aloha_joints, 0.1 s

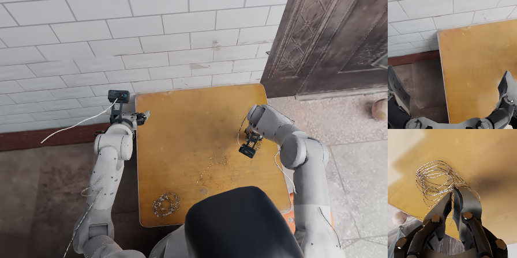R joints 3 -80 -75 -51 -78 -33 -32, 519 -249 31, 0 0 -100, 61 79 0, 1. L joints 62 -61 -78 -112 58 15 -76, 560 251 358, 81 -11 -58, -14 -99 0, 126. Camera 45 56 1300, 40 -3 -91, -10 -99 -2
[1.084, -1.070, -1.357, -1.949, 1.008, 0.257, -1.330, 1.00, 0.059, -1.392, -1.305, -0.898, -1.366, -0.583, -0.567, 0.00]

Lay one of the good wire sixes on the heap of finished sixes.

[1.084, -1.070, -1.357, -1.949, 1.008, 0.257, -1.330, 1.00, 0.041, -1.394, -1.312, -0.876, -1.377, -0.576, -0.577, 0.00]
